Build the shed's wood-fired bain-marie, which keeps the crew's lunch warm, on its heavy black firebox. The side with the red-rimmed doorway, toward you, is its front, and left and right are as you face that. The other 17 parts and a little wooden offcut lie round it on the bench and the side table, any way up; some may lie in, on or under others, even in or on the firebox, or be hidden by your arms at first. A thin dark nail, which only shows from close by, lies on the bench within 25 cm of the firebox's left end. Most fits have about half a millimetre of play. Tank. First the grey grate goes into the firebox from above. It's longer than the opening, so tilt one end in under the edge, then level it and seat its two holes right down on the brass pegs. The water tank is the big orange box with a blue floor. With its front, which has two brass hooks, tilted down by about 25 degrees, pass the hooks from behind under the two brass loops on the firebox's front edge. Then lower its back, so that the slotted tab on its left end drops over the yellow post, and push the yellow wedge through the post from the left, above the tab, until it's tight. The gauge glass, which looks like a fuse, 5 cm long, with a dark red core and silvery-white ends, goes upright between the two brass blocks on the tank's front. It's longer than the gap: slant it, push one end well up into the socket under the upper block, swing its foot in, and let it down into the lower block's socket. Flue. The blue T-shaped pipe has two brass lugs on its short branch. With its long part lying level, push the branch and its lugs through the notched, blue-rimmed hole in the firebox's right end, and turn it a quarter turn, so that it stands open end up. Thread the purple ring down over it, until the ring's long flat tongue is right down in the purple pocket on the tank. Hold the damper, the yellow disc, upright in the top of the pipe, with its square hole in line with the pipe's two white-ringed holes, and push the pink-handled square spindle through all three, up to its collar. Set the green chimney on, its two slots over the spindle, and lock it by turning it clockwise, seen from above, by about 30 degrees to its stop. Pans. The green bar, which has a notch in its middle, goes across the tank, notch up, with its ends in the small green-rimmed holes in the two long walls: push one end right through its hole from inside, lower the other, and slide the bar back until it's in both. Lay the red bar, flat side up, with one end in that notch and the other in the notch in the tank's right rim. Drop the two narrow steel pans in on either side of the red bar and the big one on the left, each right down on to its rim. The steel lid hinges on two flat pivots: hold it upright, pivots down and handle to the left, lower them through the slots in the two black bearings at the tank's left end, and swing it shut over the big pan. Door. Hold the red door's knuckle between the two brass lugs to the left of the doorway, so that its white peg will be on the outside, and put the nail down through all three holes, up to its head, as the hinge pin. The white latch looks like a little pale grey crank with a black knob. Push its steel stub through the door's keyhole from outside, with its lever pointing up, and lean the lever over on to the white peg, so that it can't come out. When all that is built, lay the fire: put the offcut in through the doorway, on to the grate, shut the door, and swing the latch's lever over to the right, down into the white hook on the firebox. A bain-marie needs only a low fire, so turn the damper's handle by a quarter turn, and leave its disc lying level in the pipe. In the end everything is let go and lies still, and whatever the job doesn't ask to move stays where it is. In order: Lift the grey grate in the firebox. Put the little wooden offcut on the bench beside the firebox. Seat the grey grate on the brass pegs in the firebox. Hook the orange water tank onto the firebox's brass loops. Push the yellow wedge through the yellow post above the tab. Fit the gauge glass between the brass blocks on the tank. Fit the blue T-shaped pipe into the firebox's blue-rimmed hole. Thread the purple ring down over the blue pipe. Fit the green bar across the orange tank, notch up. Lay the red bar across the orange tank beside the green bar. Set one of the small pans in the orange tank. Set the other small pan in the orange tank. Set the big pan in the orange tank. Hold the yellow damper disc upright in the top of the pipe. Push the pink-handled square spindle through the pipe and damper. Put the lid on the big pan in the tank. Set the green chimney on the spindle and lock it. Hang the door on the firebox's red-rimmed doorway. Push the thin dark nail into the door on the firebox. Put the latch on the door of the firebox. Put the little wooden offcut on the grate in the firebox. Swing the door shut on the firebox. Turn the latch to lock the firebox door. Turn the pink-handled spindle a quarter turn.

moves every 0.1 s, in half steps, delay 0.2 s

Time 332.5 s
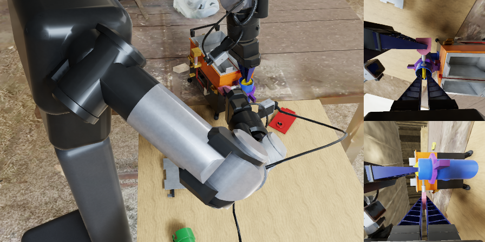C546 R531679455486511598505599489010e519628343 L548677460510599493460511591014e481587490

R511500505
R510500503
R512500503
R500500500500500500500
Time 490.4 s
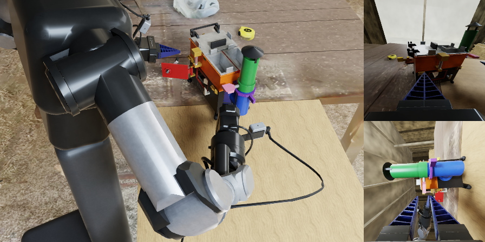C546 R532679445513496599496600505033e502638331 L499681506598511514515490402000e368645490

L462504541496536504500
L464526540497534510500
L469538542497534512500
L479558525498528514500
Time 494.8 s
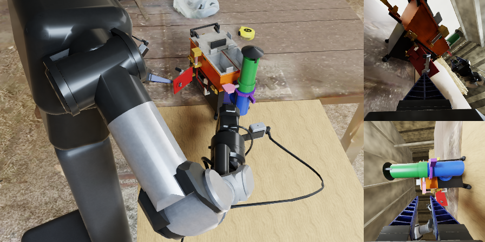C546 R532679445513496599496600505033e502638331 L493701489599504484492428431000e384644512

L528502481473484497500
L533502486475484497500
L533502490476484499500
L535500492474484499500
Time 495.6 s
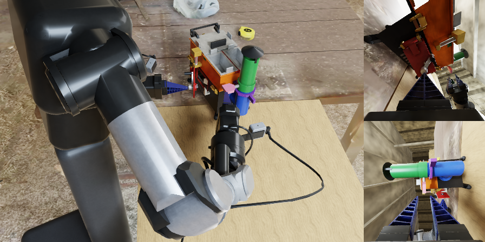C546 R532679445513496599496600505033e502638331 L505702482600499505501408460000e389656496

L522500501484490498500
L514500502492492499500
L511500505494494499500
L511500505492494499500
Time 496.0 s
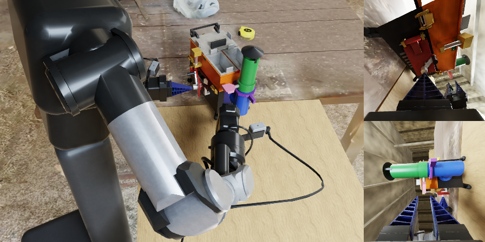C546 R532679445513496599496600505033e502638331 L509702482599499511503405469000e391659492

L510502503490494499500
L511500505492494499500
L511502505492494499500
L511502505492494499500
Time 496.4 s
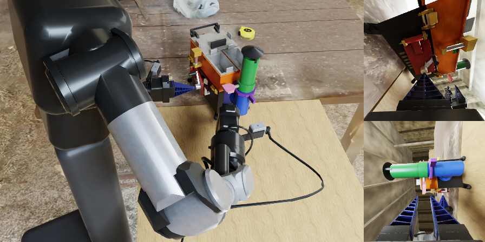C546 R532679445513496599496600505033e502638331 L511702482599499515503403475000e392660490

L506500503
L502500504
hold
hold
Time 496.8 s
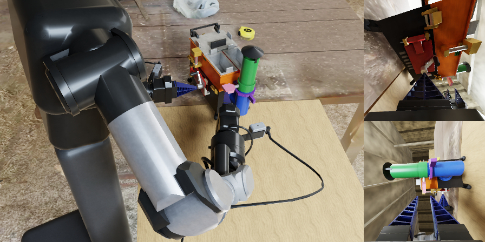C546 R532679445513496599496600505033e502638331 L513702482598499517503402479000e393661488

hold
L502500504
L505502505498498500500
L506502503
L506500501496498500500
L504500502
L504500502496498500500
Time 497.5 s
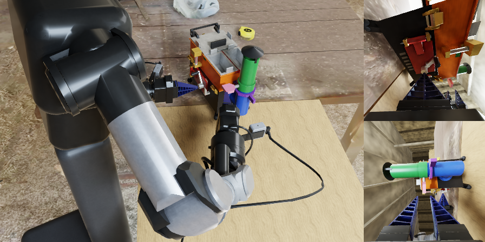C546 R532679445513496599496600505033e502638331 L514702483598500518503402480000e393661488

hold
L502498502
hold
L500500500
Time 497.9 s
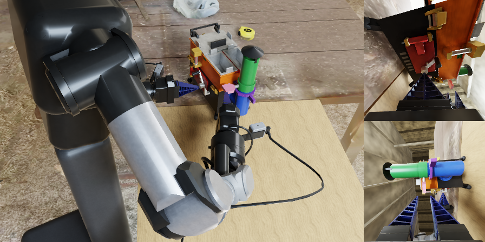C546 R532679445513496599496600505033e502638331 L515702483598501519504402482000e394662487

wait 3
L494500499500500500530
L490500499500500500530
L488498497500500500521
L487500495
L491500495
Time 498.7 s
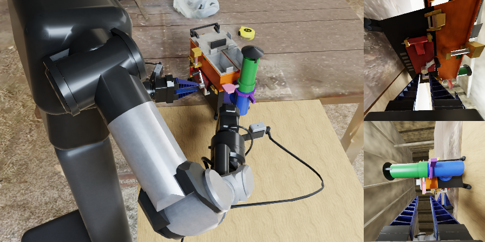C546 R532679445513496599496600505033e502638331 L514702483598500520504402483027e393661487

L492500497
L490500497
L492502497
L498502498
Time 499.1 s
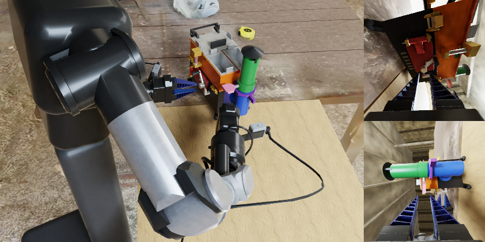C546 R532679445513496599496600505033e502638331 L512701483598500520504402483030e392661487

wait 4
L506502501498500498500
L512500503
L516498502
L512500503
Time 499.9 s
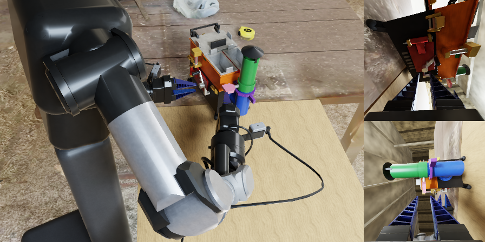C546 R532679445513496599496600505033e502638331 L512702483598500520503401483030e392661487

L511500505
L511498505
L511498505
L511498505
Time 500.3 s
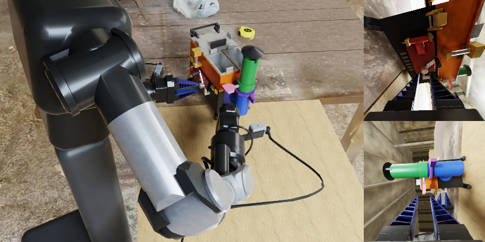C546 R532679445513496599496600505033e502638331 L515702483598500519503401483030e394662487

L510498503
L506498503
hold
hold
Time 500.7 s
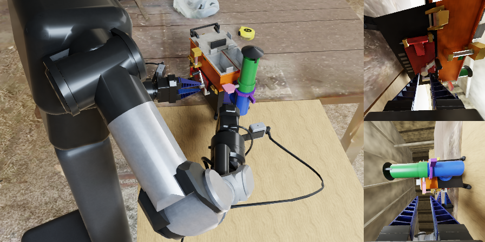C546 R532679445513496599496600505033e502638331 L516702484598500519503401484030e395662487

hold
L502500502500500500495
L500500502500500500495
L500500500500500500493
L500500500500500500493
L500500500500500500493
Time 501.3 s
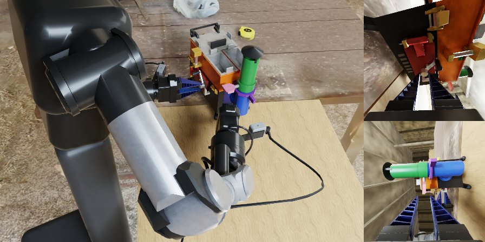C546 R532679445513496599496600505033e502638331 L517702484598500519503401483025e396662487

L500500500500500500493
L500500500500500500493
L500500500500500500495
L500500500500500500495
